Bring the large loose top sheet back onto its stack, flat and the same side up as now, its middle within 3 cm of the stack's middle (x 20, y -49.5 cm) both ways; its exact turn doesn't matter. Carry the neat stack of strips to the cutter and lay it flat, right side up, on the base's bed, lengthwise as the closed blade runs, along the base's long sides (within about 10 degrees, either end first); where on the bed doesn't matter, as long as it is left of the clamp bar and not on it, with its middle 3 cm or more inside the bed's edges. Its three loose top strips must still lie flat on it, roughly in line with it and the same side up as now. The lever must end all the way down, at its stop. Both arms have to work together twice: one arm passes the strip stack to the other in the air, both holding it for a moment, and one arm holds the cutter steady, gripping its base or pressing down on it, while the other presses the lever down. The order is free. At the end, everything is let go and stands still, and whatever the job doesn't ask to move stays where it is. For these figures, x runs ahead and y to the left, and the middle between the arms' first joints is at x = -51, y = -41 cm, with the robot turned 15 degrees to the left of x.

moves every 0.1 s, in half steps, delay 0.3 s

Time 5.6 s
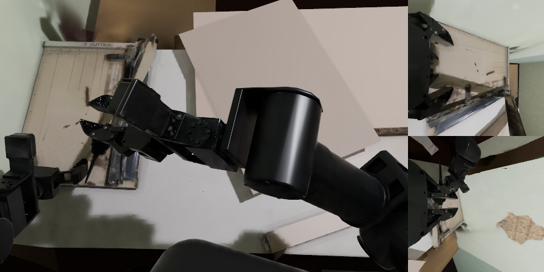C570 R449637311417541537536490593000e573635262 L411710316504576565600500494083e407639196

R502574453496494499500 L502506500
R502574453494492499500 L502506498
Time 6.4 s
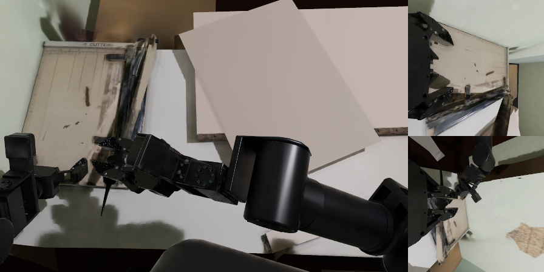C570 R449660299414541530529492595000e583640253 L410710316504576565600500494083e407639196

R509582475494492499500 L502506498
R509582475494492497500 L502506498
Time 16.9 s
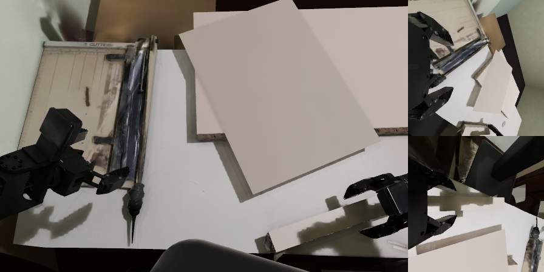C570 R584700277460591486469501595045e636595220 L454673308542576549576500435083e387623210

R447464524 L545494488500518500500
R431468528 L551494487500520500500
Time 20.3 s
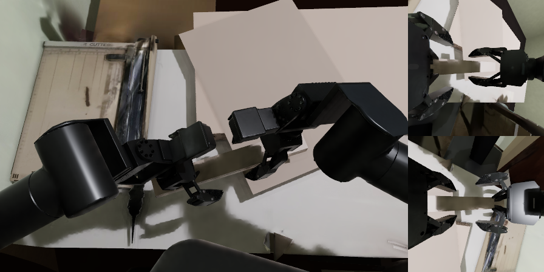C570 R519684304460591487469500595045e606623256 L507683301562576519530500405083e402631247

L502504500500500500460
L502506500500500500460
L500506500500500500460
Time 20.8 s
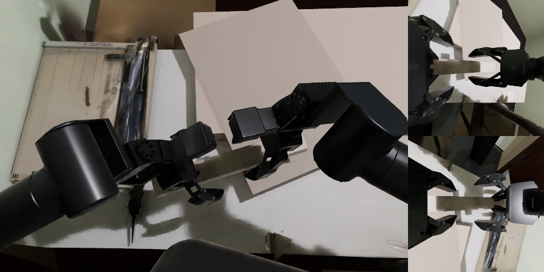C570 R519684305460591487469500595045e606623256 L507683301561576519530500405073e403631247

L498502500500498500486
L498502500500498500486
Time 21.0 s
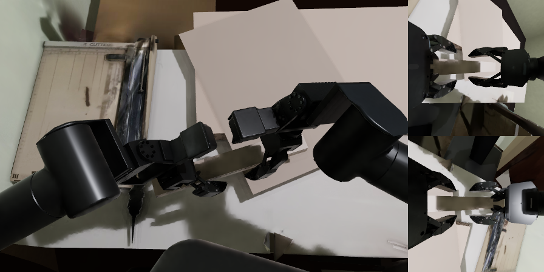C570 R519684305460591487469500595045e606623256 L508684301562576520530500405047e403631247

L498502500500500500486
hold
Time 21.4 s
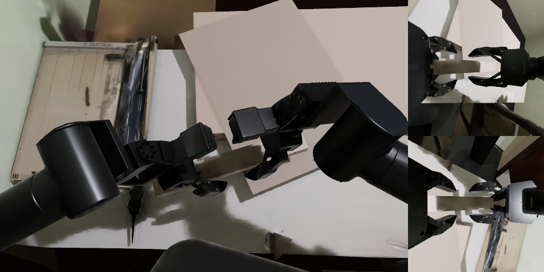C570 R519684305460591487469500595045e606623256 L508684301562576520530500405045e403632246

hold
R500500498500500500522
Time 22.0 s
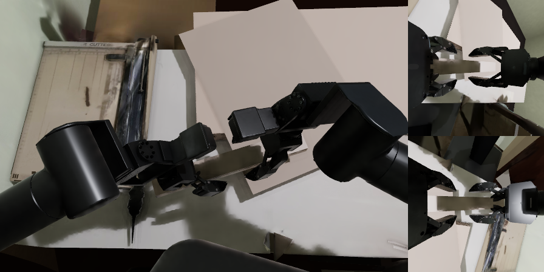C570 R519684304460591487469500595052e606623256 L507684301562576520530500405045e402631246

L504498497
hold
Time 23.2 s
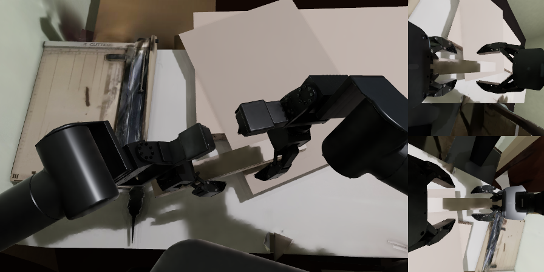C570 R523676305460591487470500595065e609620256 L506684302561576521532500405045e402631245

R532484485522500501500 L431502528500476500490
R532488483522502501500 L428502530500474500490
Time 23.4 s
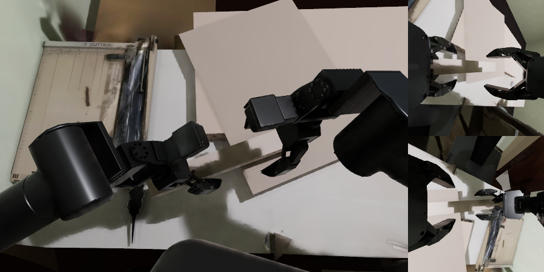C570 R526674306460591491471497596065e612619254 L503684303560576523536500407045e401631243

R528492482523502503500 L427502528500474500490
R526496482522500501500 L428502530500474500490
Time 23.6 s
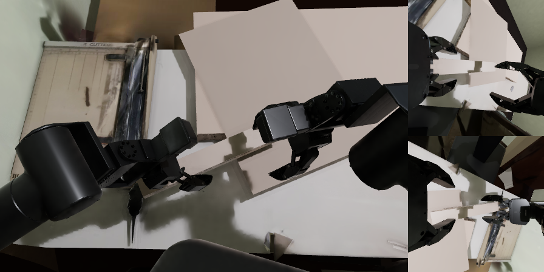C570 R530673305460591498471489595065e616617250 L497684305558576527543500410045e398630240

R524496484522500501500 L426504531500476502490
R520498483521500503500 L426504531500476502490
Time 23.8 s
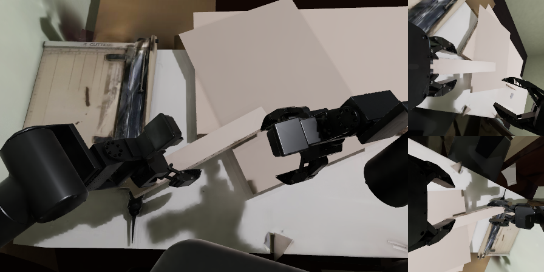C570 R534671303459591508473479594065e622615243 L489685309555576534552500415045e395629235

R520500483520500501500 L426504531500474500490
R518502483522500501500 L425502529498474500490
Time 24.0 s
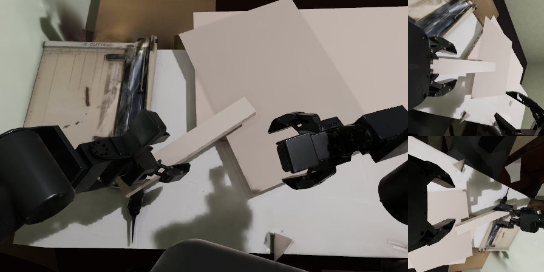C570 R536671302459590516473471592065e626612237 L482685312552576538559500419045e393628232

R516502484522502501500 L425502529498474500490
R516504482520502501500 L426502531500474502490e500504472
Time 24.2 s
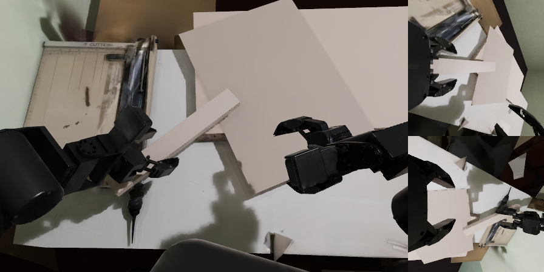C570 R538671302458588521474466590065e629610233 L476685314549576542564500423045e392627230

R513504480520500501500 L425504529500474502490e502508471
R514506482520500501500 L427504528500474500490
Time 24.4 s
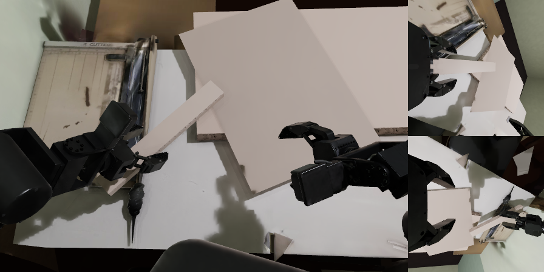C570 R540671301458586529475458587065e631607229 L469685317545577545571500429045e391627227

R511510480520500501500 L425504529500474500490
R511514478520500501500 L427506528500476500490
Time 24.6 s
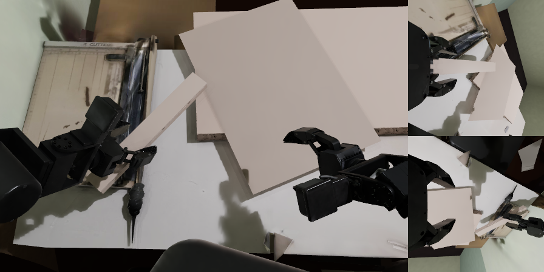C570 R542671300458583537476451584065e634603224 L462685319541577549577500436045e391627225

R511516478518500501500 L427506528500476500490
R511518478518502501500 L427506528500474500490
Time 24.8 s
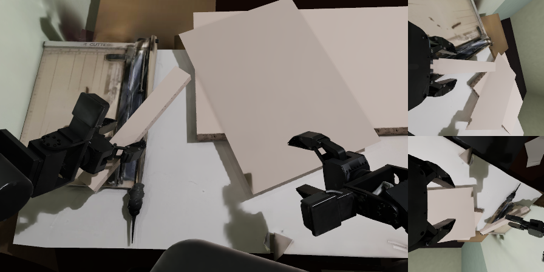C570 R544671299458579544477444579065e635599221 L455686322536577553582501443045e391628222

R511518480520502501500 L427506528500474500490
R511524478518502501500 L427510528500474500490
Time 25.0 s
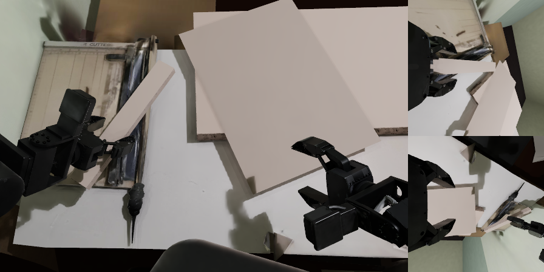C570 R546672298458574552478436573065e637596218 L447687325530577556588501452045e391629220

R511528480518502501500 L427512528500474500490
R512532482518502501500 L429514526500476500490
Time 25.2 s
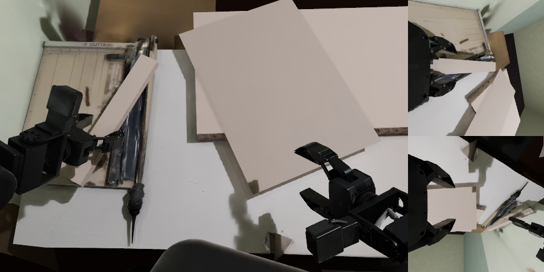C570 R547673297458570558479431569065e637594216 L441687328527577558591501458045e392629220

R512536482518502501500 L431516528500476500490
R510542484518502501500 L430520530500476500490
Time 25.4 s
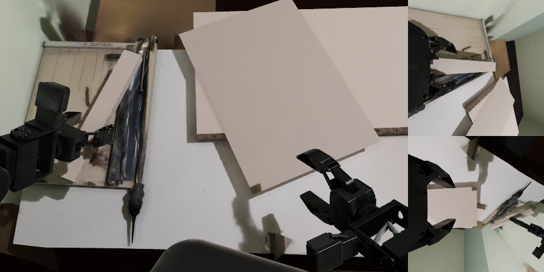C570 R548675296458563565480424562065e637594214 L433689331520577561595501468045e393631219

R510548486518502499500 L432520532500476500490
R507534489510502499500 L456510520502486500490
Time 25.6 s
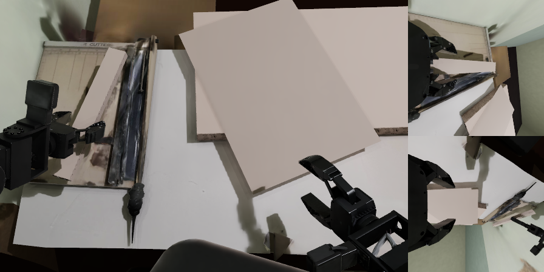C570 R549677295458558570481419555065e637596213 L426691333515577562597501476045e394632219

R505530489506502501500 L468514517502490500490
R501524496510502503500 L466524515500488500490
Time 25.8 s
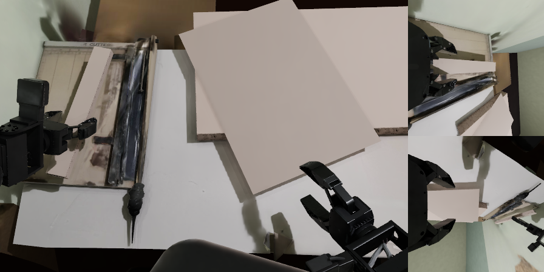C570 R550681295458552575481415549065e636599212 L419694336510578562599501484045e396633220

R503532494508500501500 L463530513500488500490
R501522496 L481512511502494500490
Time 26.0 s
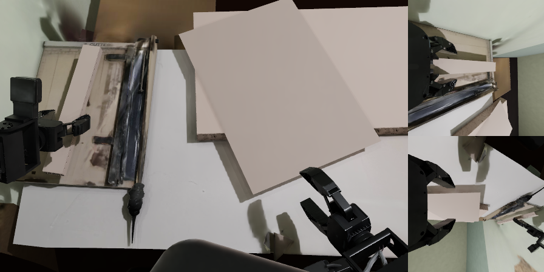C570 R550683294459551576481414548065e635602211 L417694337508577563599500486045e396634220

R499516496504500499500 L491514505
R495514497 L495518505500498500490
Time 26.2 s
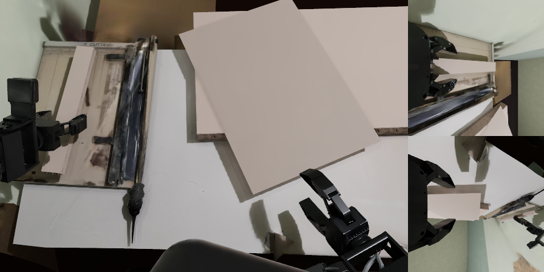C570 R551686294459547578482412544065e635604211 L413698338505577564600500491045e397635220

R499518496502500500500 L494522503
R500512498504500499500 L495516505
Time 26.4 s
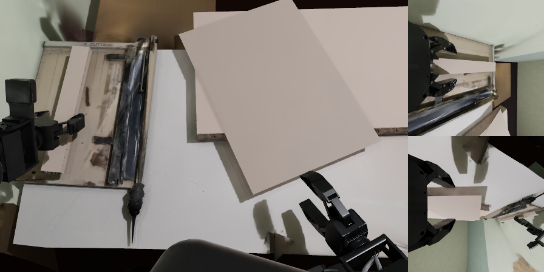C570 R551687294459546579482411542065e634606210 L412699339505577564600501492045e397635220

R495510497 L495512505500498500490
R497510496 L497510505e510508503
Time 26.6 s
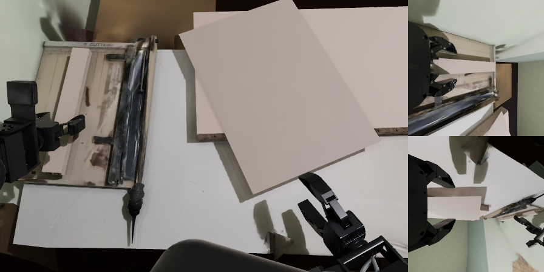C570 R551688293459545579482411542065e634607210 L412701339504577564600501493045e398635220

R500508498502500502500 L497508505
R498508498 L497508505
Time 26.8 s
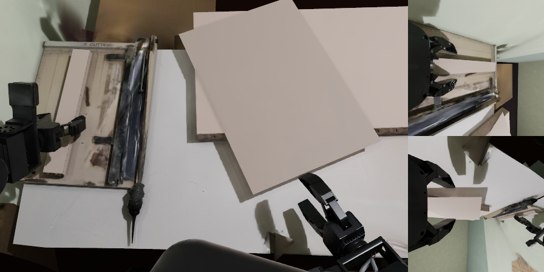C570 R551689293459544580482410541065e633608210 L411703339504577564600500493045e398636220

R495510497 L495506505
R495506497502500500500 L497504505
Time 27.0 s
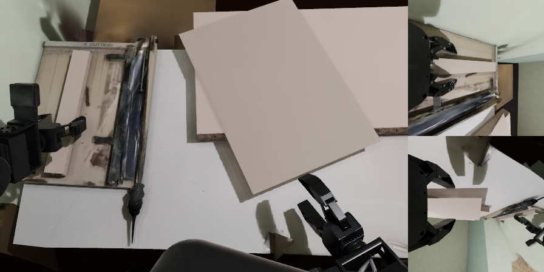C570 R551690294459543581482410539065e633609210 L411705339504577563600500493045e399637221

R495504497 L498504502
R498504498 L498502500
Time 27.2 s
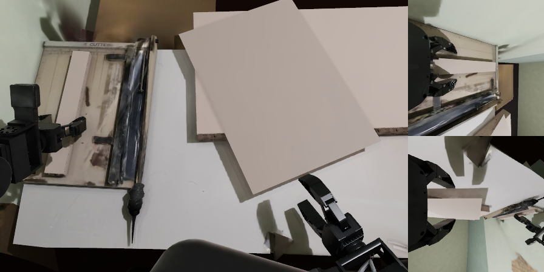C570 R551691293459543581482410539065e633609210 L411705339504577564600500494045e399637221

hold
hold
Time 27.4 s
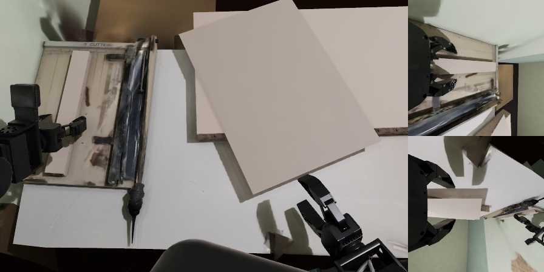C570 R551691293459542581482409539065e632610209 L411705340504577564600500494045e399637221

hold
hold
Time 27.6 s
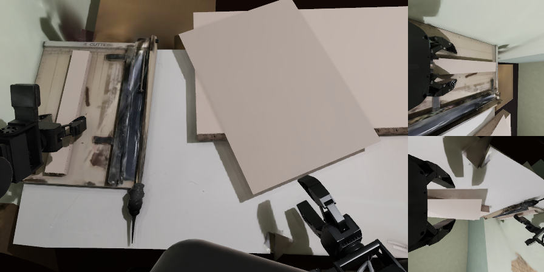C570 R551691293460542581482409539065e632610209 L411705340504577564600500494045e399637221

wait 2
R496508503498500500463 L498502500500498500528
R495518507498500500463 L498502500500498500528
R493526511500500502469 L498500500500498500523
R496528513500500500485 L498498500500500500511
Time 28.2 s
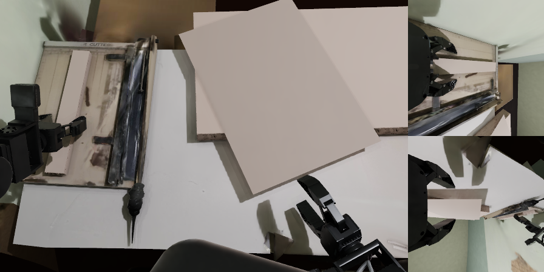C570 R551692293459543581482410539063e632611209 L411705340504577564600500494046e399637221

R494526517500500500495 L500476498
R493524519 L499456496
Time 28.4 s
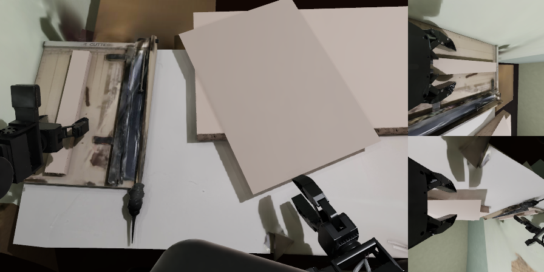C570 R550694294459543581483410539038e631612210 L411706339503577564600500494065e400637221

R491516521 L496438488
R491508525 L497434476
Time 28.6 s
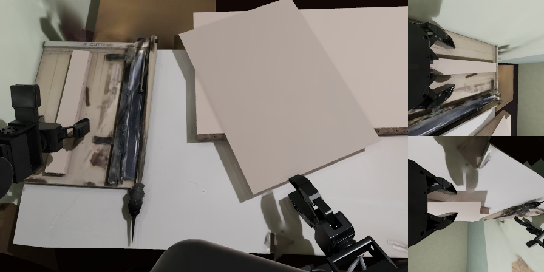C570 R549696295459542581483409539029e630615210 L411705339504577564600500494071e400637221

R493502521 L497450480
R493500519 L497456476
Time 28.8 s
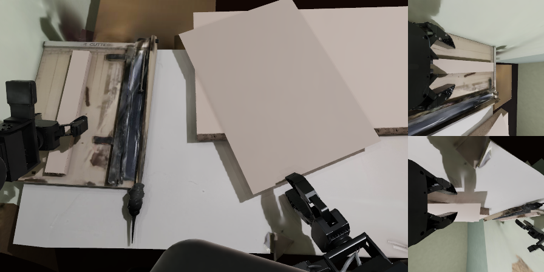C570 R548699297459543581483410539028e629618211 L411698339504577564600500494072e398636220

R493502519 L498458468
R493498519 L498458470
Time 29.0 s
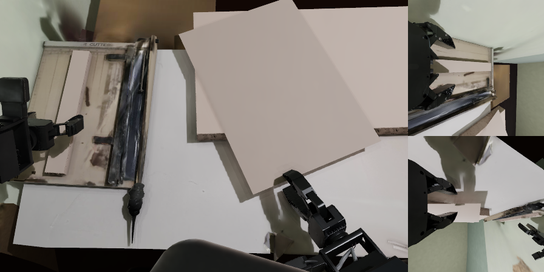C570 R547699300459542581483409539028e628619211 L411692337504577564600500494072e397635218

R498498512 L497474482
R499498506 L497482482
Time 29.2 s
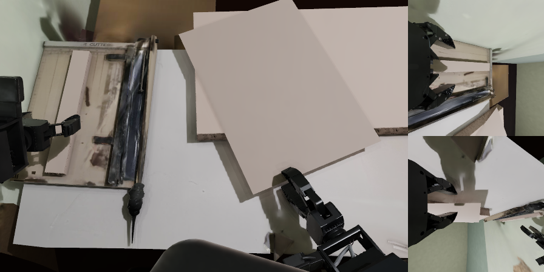C570 R546700301459543581483410539028e627620212 L411689334504577564600500494072e397635217

L499484480
L499484480
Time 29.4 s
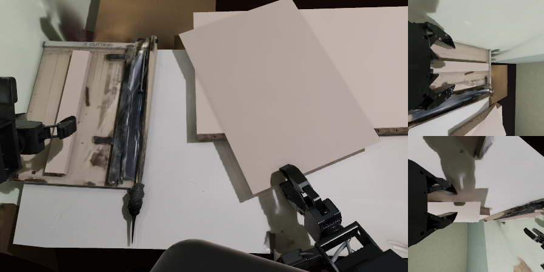C570 R546699302459542581483409539028e627621213 L410685332503577564600500494072e396634215

L500488484
L500490488
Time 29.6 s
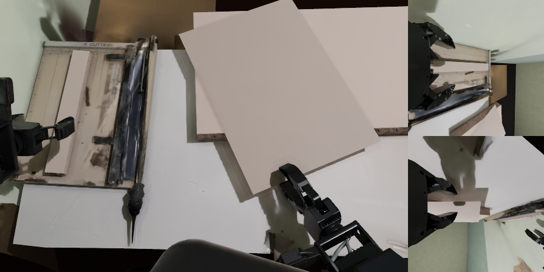C570 R545700303459542581483409539028e627621213 L410683330503577564600500494072e396634214

L501492490e488488490
L501492490e486484490
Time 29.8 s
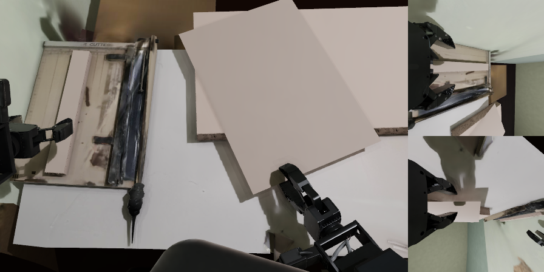C570 R545699303459542581483409539028e627621213 L410682329504577564600500494072e396634213

L497494490
L499494490
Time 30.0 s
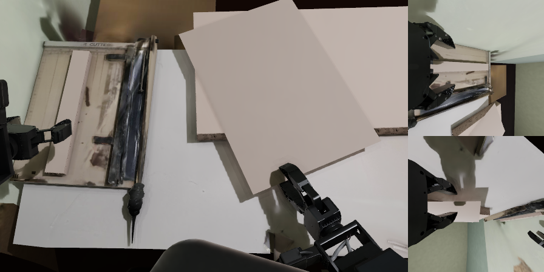C570 R545699303459542581483409539028e627621213 L410681328504577564600500494072e396633212

L499492490
L501496494
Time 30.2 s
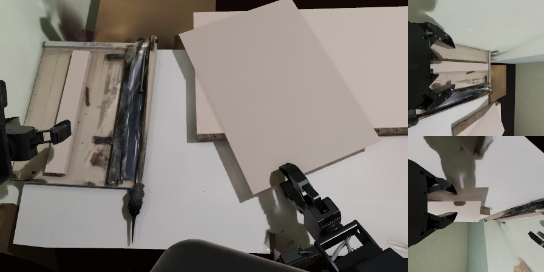C570 R546699303459542581483409539028e627621213 L410680327504577564600500494072e395632212

hold
Le494494497
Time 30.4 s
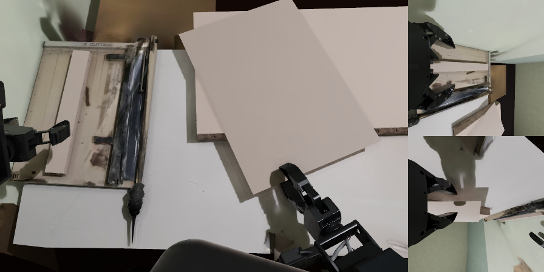C570 R546699303459542581483409539028e627621213 L410679327504577564600500494072e394632211

Le494492497
L499504496
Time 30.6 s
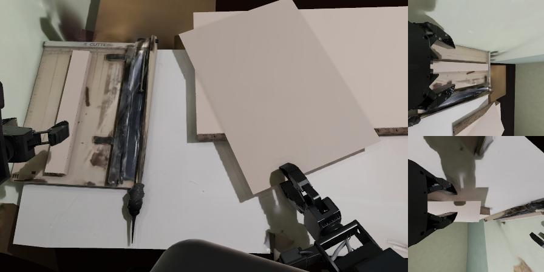C570 R546699303459542581483409539028e627621213 L410679326503577564600500494072e394632211

L499504496
hold
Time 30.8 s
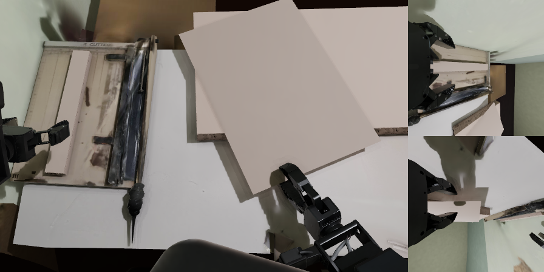C570 R546699303459542581483409539028e627621213 L410679326503577564600500494072e394631211

hold
hold
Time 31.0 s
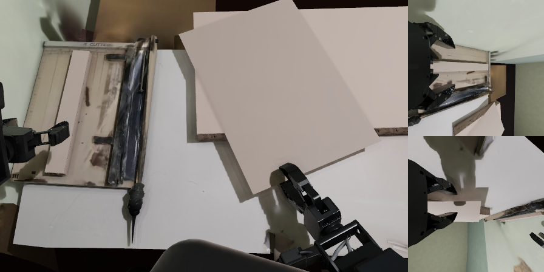C570 R546699303459542581483409539028e627621213 L410679326504577564600500494072e394631211

hold
R500500500500500500472
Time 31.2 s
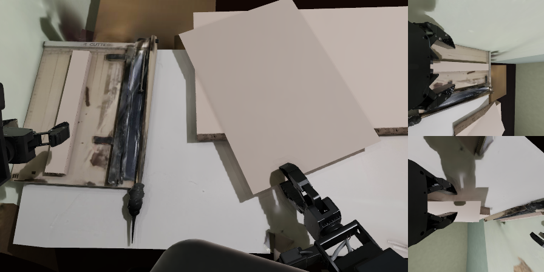C570 R546699303459542581483409539028e627621213 L410679326503577564600500494072e394631210

R500500500500500500472
R500500500500500500480
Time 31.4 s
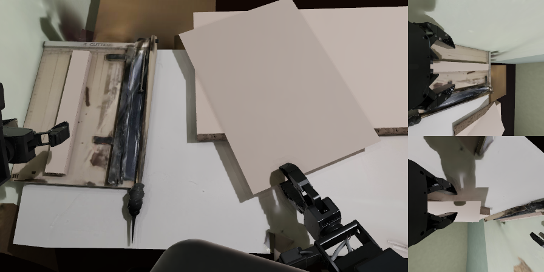C570 R546699303459542581483409539028e627621213 L410679326504577564600500494072e394631210

R502504498498500500495
R501506496
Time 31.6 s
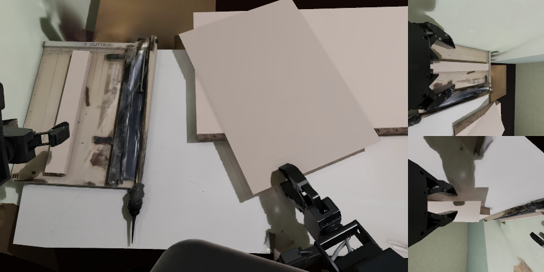C570 R545699303459542581483409539013e627621213 L410679326504577564600500494072e393631210

R501506496
R502506498
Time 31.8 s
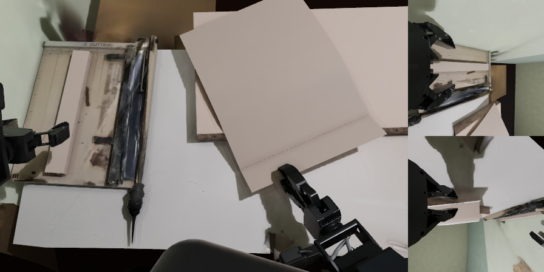C570 R545699303459542581483409538003e627621213 L410679326504577564600500494072e393631210

R502500498
R504494497
